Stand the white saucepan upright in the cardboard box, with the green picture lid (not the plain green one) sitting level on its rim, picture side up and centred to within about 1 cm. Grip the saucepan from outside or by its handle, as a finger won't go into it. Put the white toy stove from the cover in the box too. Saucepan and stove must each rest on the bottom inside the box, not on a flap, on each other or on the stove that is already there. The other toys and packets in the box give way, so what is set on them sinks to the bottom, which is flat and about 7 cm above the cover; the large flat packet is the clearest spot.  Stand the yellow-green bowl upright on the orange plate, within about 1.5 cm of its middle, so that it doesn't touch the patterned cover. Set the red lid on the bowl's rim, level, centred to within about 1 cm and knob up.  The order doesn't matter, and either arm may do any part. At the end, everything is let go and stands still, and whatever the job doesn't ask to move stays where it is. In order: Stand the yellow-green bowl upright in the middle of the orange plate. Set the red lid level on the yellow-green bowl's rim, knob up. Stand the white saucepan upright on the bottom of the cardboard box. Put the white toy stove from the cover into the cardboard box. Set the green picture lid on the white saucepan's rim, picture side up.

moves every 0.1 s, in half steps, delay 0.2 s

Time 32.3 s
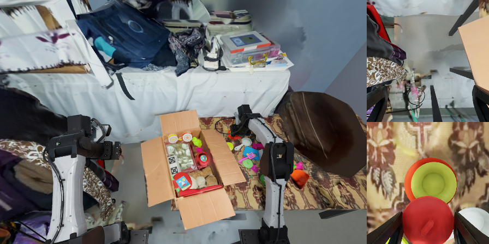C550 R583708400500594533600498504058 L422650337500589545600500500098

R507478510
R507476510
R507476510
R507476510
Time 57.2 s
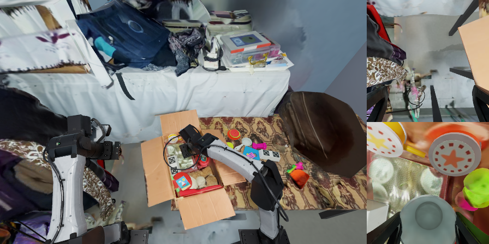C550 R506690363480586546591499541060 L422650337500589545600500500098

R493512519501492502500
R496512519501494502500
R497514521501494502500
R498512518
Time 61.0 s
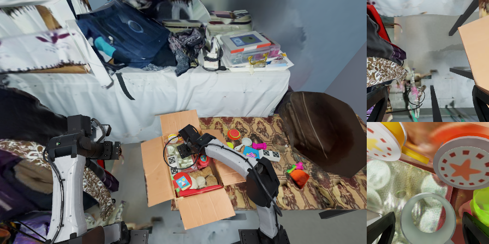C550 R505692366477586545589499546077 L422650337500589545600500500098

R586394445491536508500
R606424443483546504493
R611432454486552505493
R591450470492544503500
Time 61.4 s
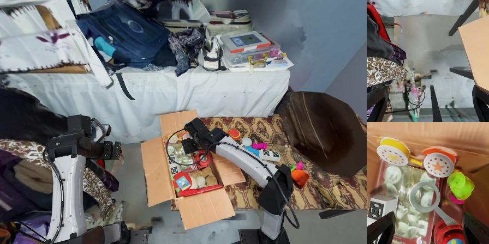C550 R512675361476585547592505538076 L422650337500589545600500500098

R591468482492546503500
R596478488494550502500
R580482490496542501500
R584480492497544502500
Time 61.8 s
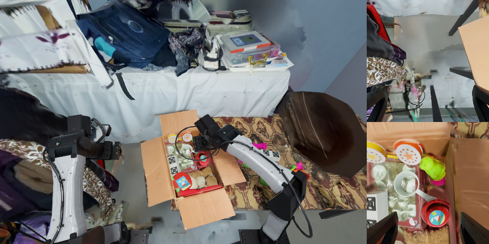C550 R524670358485587546598508517071 L422650337500589545600500500098

R589480493497546502500
R578480491498540501500
R588478494498544501500
R589480493498546501500
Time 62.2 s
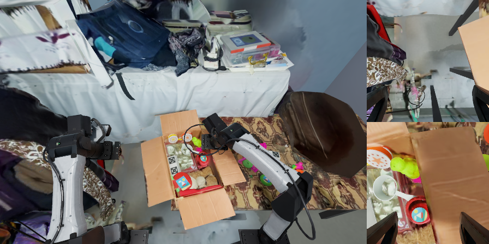C550 R536671358493589544600509497071 L422650337500589545600500500098

R575480490498538501500
R585480491500542500500
R590480490497546499500
R576480487499538498500
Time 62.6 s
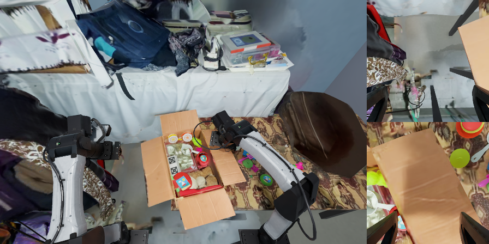C550 R545671359500591542598509480071 L422650337500589545600500500098

R585480491499542498500
R588480491499546498500
R573478490500538500500
R581480491499542498500
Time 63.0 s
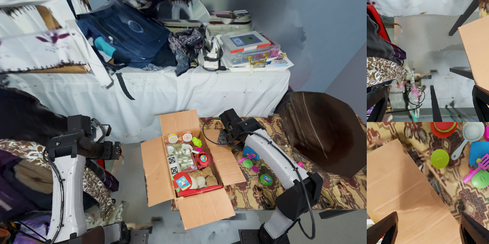C550 R557672360508592538591509460071 L422650337500589545600500500098

R584482492497544499500
R569482492499538498500
R576486495499542498500
R579496495496544498500
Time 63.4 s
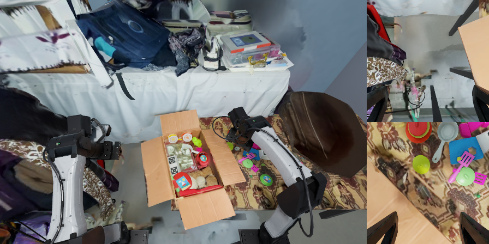C550 R567672360513593533583508445071 L422650337500589545600500500098

R564496495496536498500
R573502497497542495507
R577506496497544495507
R564502495497538495500
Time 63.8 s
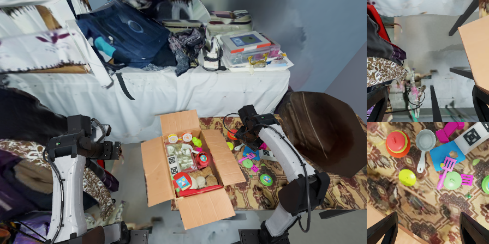C550 R580673361519594528569508428072 L422650337500589545600500500098

R574506496497542495500
R577510496497544495500
R563506496498536494500
R573510497497540492500
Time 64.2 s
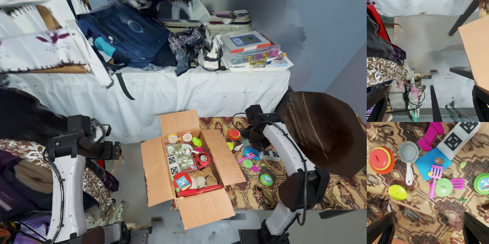C550 R589677361523595522554506416077 L422650337500589545600500500098

R575512497497544492500
R564508498498538494500
R573512497497542492500
R575512497497544492500
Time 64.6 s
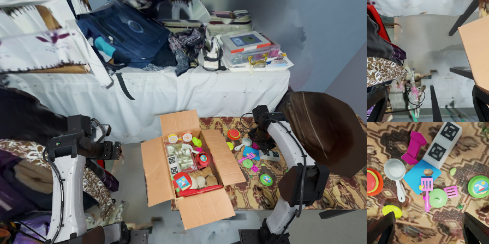C550 R600681362526595515537504407077 L422650337500589545600500500098

R561508497497538492500
R572512495496542493500
R575514493496544493500
R560506493496536493500
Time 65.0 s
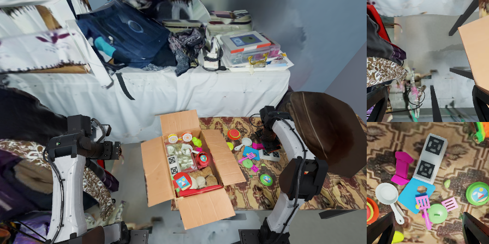C550 R610686363528596508519502402077 L422650337500589545600500500098

R565518490493542493500
R559522491493544493500
R548516492493538493500
R537522490493526493494
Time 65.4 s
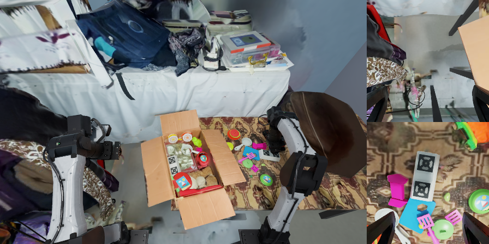C550 R619690364529596501499502400077 L422650337500589545600500500098

R527520489493516493493
R522520493494510492500
R522524493494508492500
R520524491494508492500
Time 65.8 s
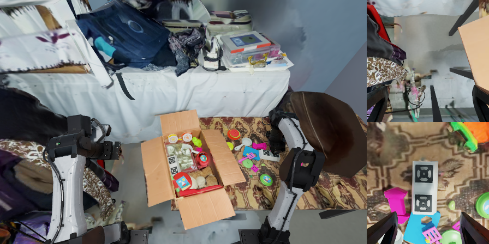C550 R624695365529596497488500401071 L422650337500589545600500500098

R520520491494506492500
R519514492496506493500
R518514490494506494500
R517516489493506493500
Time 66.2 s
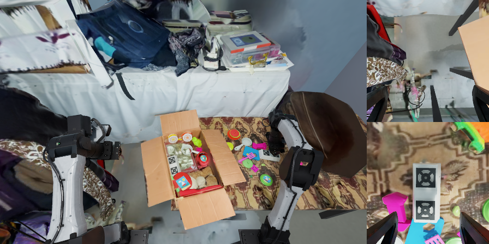C550 R625699366529596497487501401071 L422650337500589545600500500098

R514516488493504493500
R511512488493504493500
R510504486493504493500
R510500486493504493500
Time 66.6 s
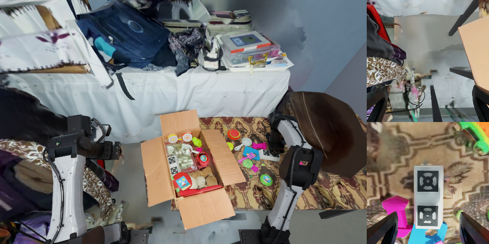C550 R626702367529596497486501401071 L422650337500589545600500500098

R510498483491504494500
R510498483491504494500
R510498483491504494500
R510496483493504493500
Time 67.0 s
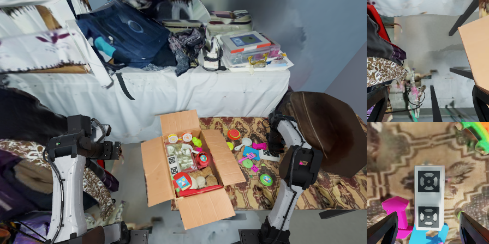C550 R627702367529596497486501401071 L422650337500589545600500500098

R509494484493504493500
R509494484494504494500
R507494486495504496500
R505494487495504496500
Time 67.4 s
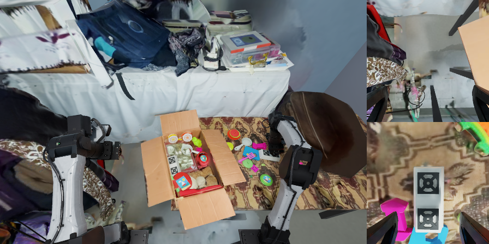C550 R627703367530595496486500401071 L422650337500589545600500500098

R504494485495504496500
R504494485495504496500
R504494485495502496500
R504494485495502496500
R504494485495502496500
R504494485495502496500
R504494485495502496500
R503494486495502496500
R502494489
R502494492
R499494496
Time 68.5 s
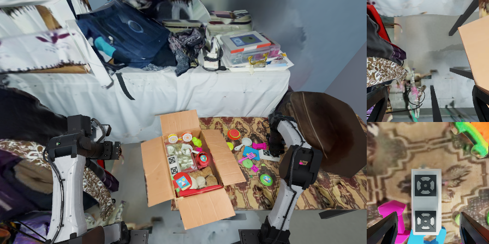C550 R628703366531595494485499401071 L422650337500589545600500500098

R499496496
R501494497
R501496497
R504512499
R507528503
R511540505
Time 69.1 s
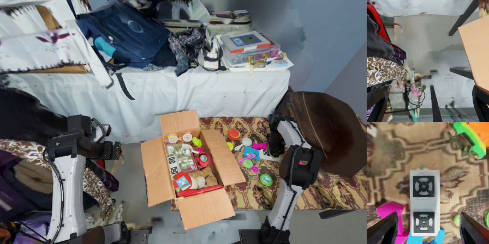C550 R628703366531595494485498401071 L422650337500589545600500500098

R512540511
R512540514
R509530513
R506526513
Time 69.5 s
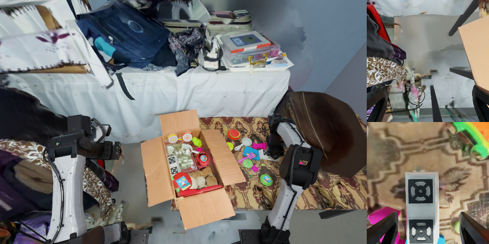C550 R629707365531595493484498401071 L422650337500589545600500500098

R505522511
R506526508
R507528507
R507528507
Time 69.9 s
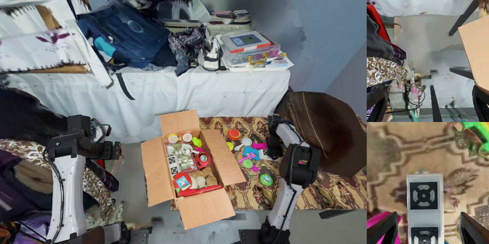C550 R630710366531595494483499401071 L422650337500589545600500500098

R506526508
R504520507
R503516505
R502512503
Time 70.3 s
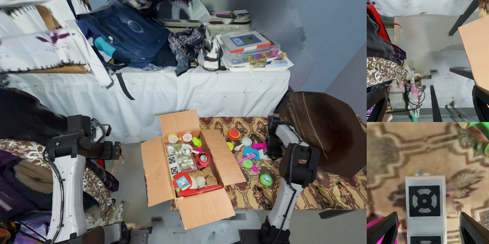C550 R630713366531595493483499402071 L422650337500589545600500500098

R502510503
R501508504
R501508504
R502508503
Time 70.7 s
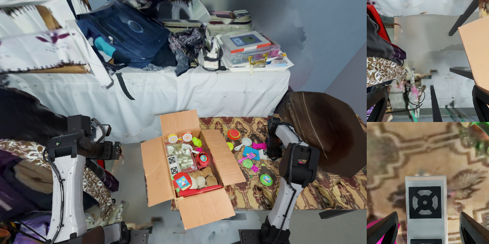C550 R630714366531595494483499401071 L422650337500589545600500500098

R502508503
R502508503
R501508504
R501508504
R502508503
R502506503
R502504503
R501504502
R501506502
R501506502
R499504503
R501504502
R501504502
R501504502
R501504502
R501504502
R501504502
R501504502
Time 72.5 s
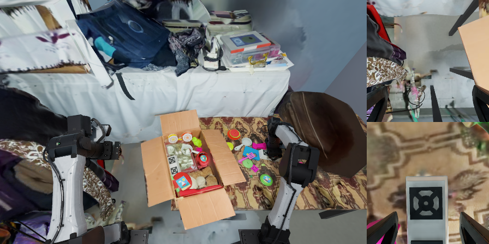C550 R631714366531595494483499401071 L422650337500589545600500500098

hold
hold
hold
hold
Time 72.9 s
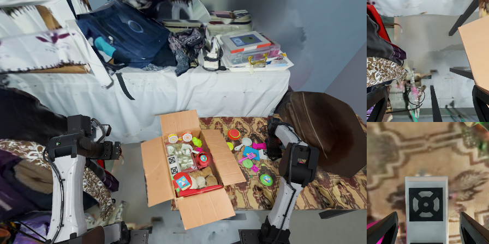C550 R631715366531595493484498401071 L422650337500589545600500500098

R499500503500500500469
R499500503500500500469
R501498502500500500484
R499498503500500500494
R499498503500500500494
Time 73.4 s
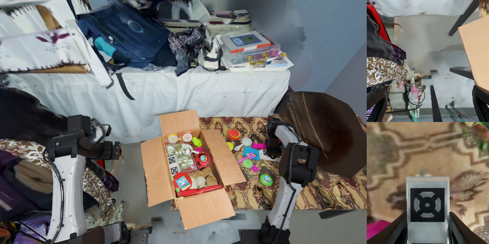C550 R631715366532595493484498401046 L422650337500589545600500500098

R499498503500500500494
R501460504506500498460
R501422509511500498490
R489382505517496496490
R476350504521490495490
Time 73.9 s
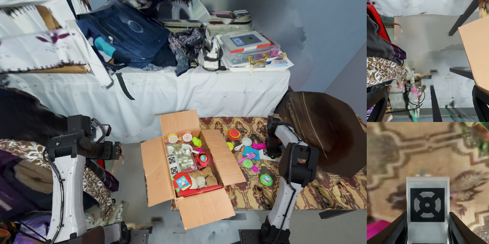C550 R631714367532595493484498401046 L422650337500589545600500500098

R442342486519474497490
R413348479517462496490
R386366471512450497490
R378388462506448498490
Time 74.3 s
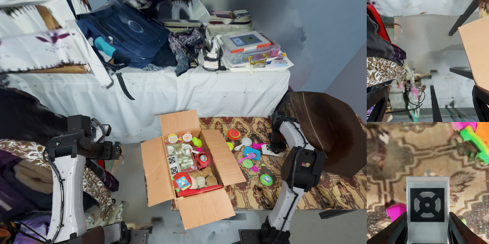C550 R628698367534594502489506401046 L422650337500589545600500500098

R383400456504448499490
R388404455504448499490
R393418456504452499490
R402432458504456499490
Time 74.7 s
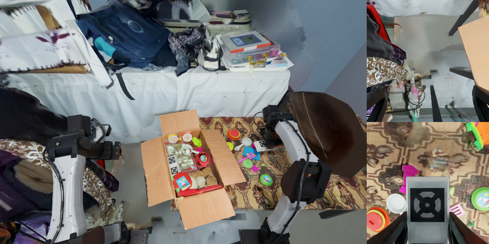C550 R610680364533593516516511402046 L422650337500589545600500500098

R414446462503462501490
R417458462501460502490
R414462462501456502490
R430466468504464502490
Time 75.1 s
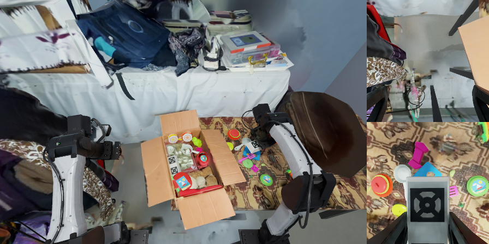C550 R597672360531592523536511407046 L422650337500589545600500500098

R426470468504464502490
R420474467502462503490
R427480470502466503490
R423480468502462503490
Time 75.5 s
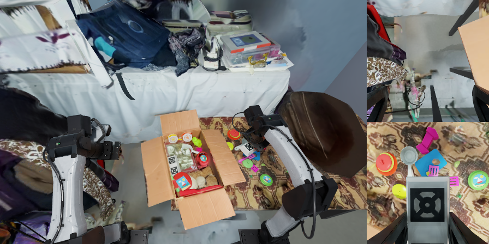C550 R585669356527592528555509417046 L422650337500589545600500500098

R421480464503460505490
R428478469503464505490
R423478468503462505490
R417478467503462505490
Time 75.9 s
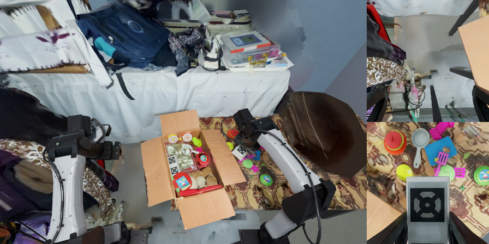C550 R573668353523592531570507429046 L422650337500589545600500500098

R426480468503466508490
R422478466503464508490
R422478466503462508490
R427476467503464508490
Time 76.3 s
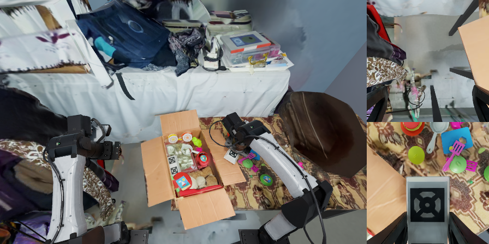C550 R562668350518592534582505442046 L422650337500589545600500500098

R420476467503462508490
R416474468503460508490
R423474472503464508490
R419478473501462509490
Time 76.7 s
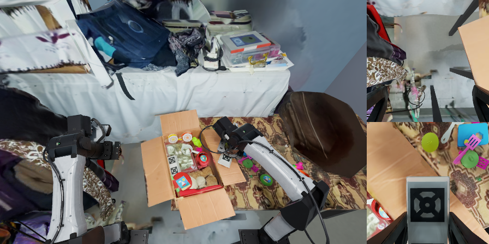C550 R553668346514593535590503456046 L422650337500589545600500500098

R414484473499460506490
R423488475499464506490
R415488470497462507490
R412486470497460507490
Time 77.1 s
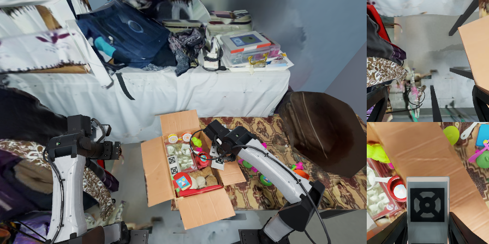C550 R541666342507592537597503475046 L422650337500589545600500500098

R422482473498464508490
R418494471497460507490
R418504471496454505490
R419528477495458503490
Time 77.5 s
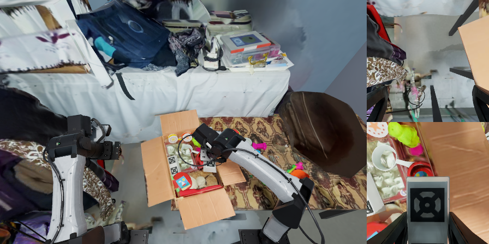C550 R530667339501593537600502493046 L422650337500589545600500500098

R422546485495462503490
R431558491495470503490
R442572496495474503490
R447576497495476503490
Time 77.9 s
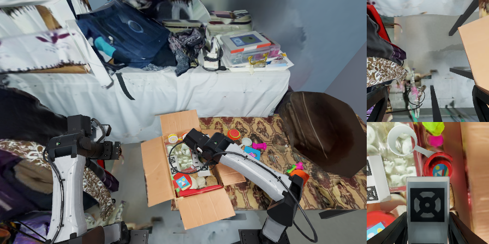C550 R521673337498594534599498511046 L422650337500589545600500500098

R454570500496478505490
R453558502498484508505
R456546503501488512500
R460536501502492513500
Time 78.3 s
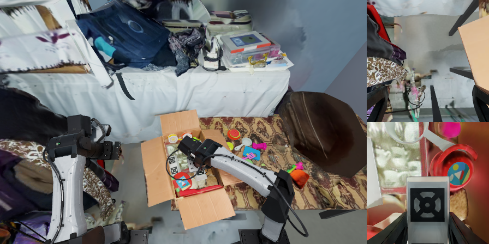C550 R517686337500595530598493520046 L422650337500589545600500500098

R464520497500494514500
R466516496499494513500
R468516495499494513500
R473520492499494510500
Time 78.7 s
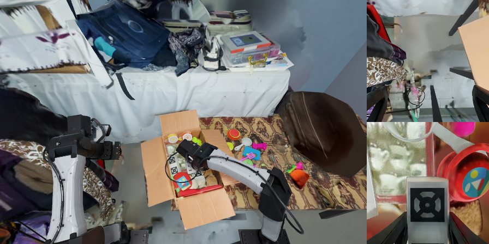C550 R515693339499595531597494522046 L422650337500589545600500500098

R474520491498496508500
R473516492498496508500
R473514492498496508500
R476516492498496508500
